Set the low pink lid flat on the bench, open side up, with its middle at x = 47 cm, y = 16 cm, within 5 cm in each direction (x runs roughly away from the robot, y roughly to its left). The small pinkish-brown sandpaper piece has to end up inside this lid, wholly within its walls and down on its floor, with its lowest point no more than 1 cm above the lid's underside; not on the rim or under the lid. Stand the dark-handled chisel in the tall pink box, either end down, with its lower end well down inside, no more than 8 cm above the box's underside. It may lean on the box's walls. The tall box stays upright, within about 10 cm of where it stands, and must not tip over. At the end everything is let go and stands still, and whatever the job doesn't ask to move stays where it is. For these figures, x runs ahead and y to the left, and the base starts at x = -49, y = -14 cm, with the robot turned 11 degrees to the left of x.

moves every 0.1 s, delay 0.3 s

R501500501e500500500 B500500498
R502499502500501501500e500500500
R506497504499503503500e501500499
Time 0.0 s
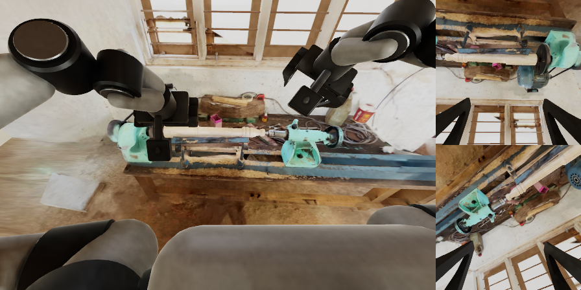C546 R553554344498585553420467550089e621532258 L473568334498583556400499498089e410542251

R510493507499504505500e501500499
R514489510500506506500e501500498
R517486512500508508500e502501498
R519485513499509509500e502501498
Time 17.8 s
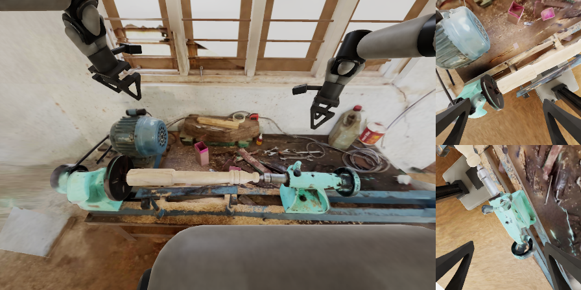C546 R582594368490598485552518584089e575509294 L426569372512597520586500449089e435500282

B518495499
B518495499
B518495499
B519495500
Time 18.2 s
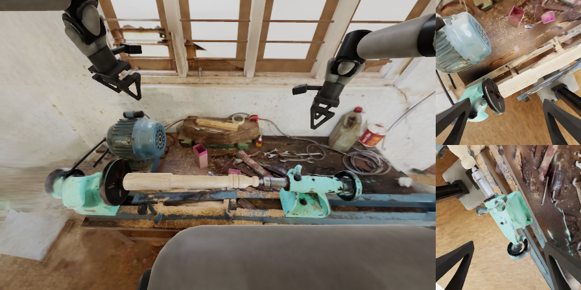C546 R587591368490598485551518584089e581506295 L432566371512597520587500450089e441497281

B519495500
B519495499
B519495499
B519495499
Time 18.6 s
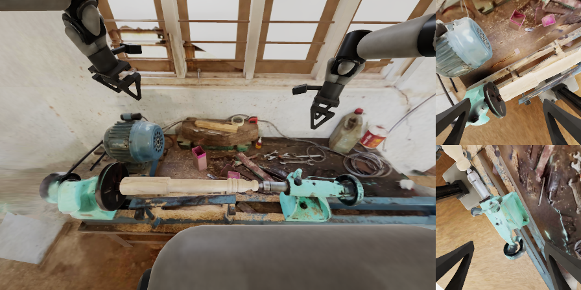C546 R585593368491598485550518585089e580507295 L429567370512597521587500451089e439498279

B519495499
B519495499
B518495499
B518495499
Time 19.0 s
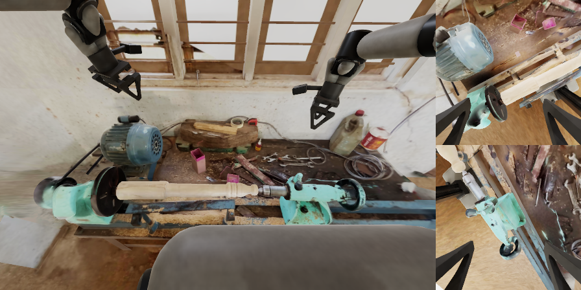C546 R585592367490598485551518584089e579507294 L429567371512597520586500450089e438498280

B518495499
B519495499
B519495499
B519495499
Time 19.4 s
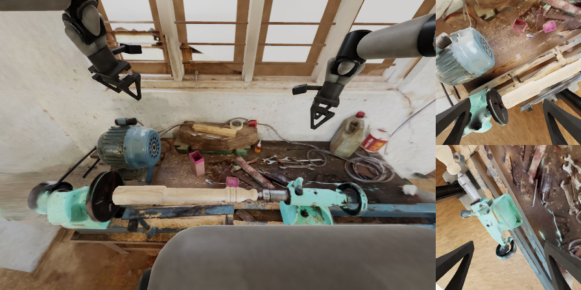C546 R588595368490598485551518584089e582509294 L432569370512597520587500450089e442500280

B519495499
B519495499
B519495499
B519495499
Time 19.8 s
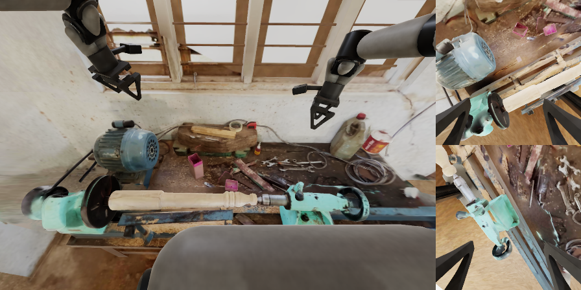C546 R587593367490598485551518584089e581508294 L432567371512597520586500450089e441498280

B519495499
B514496500
B509497500
hold
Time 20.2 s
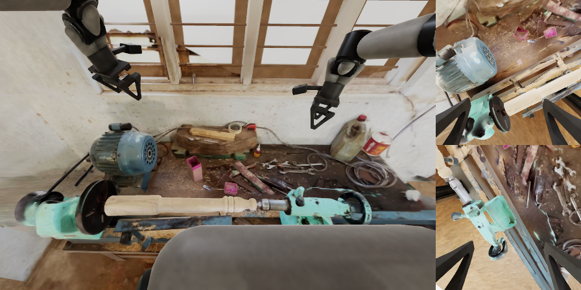C546 R586594367490598485551518584089e581509293 L431569370512597520587500450089e440500279

hold
hold
hold
B505499499
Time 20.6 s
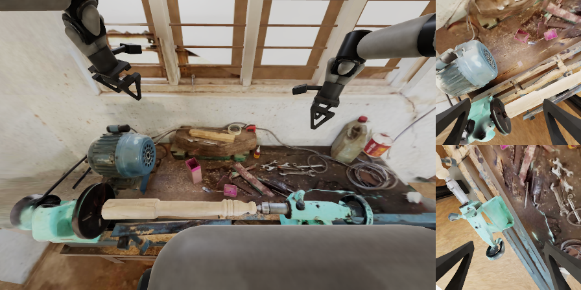C545 R582593368490598485551518584089e576508295 L426567371512597520587500450089e435498281

B509499498
B513499497
B516499497
B512499498
B508499499
hold
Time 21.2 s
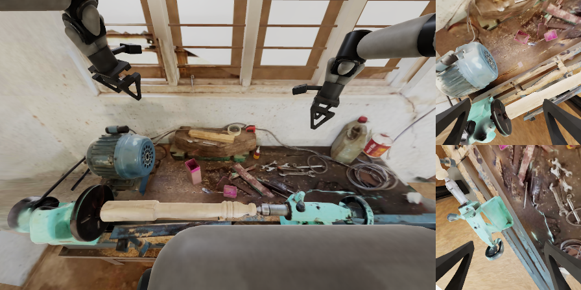C545 R587592367490598485552518583089e581506293 L432566372512597520586500449089e440497281

hold
hold
hold
R500507500e499507500 L500507500e499507500
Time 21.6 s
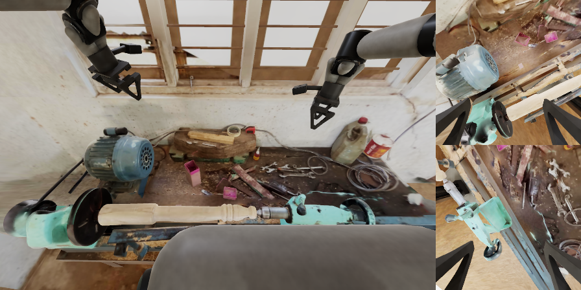C546 R587595366490598485551518584089e581510293 L431569369512597520587500450089e440501279

R500514500e499514500 L500514500e499514500
R500519501e499520500 L501519500e501520499
R499523500e499525500 L500524499e501525499
R500525499e500525500 L500525499e501525499
R499525498e500524500 L500523499e500523500
R498524499e500523500 L500522499e500522500
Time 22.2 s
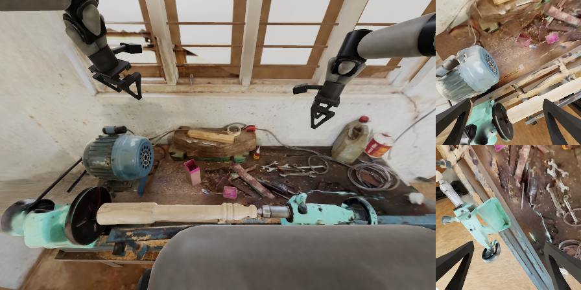C546 R586594366491599486552517584089e579509292 L429569368512597521587500450089e439500278

R499523499e500522500 L500522500e500522500
R498523499e499522500 L500522500e500522500
R499522499e499523499 L501520500e501522499
R498524499e499525499 L501523500e501525499
